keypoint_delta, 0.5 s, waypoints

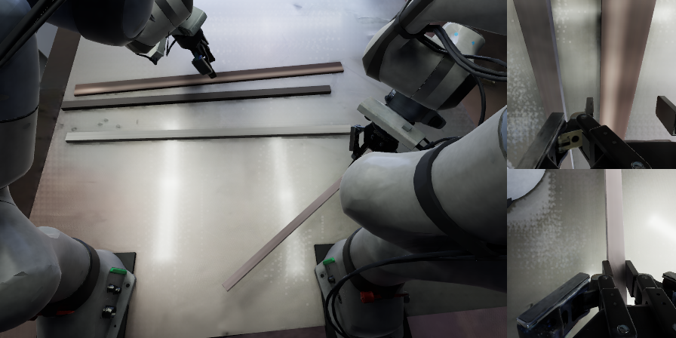R 270 646 373, -35 88 -32, -67 0 75, 19. L -111 658 726, 40 91 6, -15 0 99, 67. Camera 706, 2 87 49, 100 -2 0

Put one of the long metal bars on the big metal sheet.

R501507499485500515511500487 L499508499500501504501501495
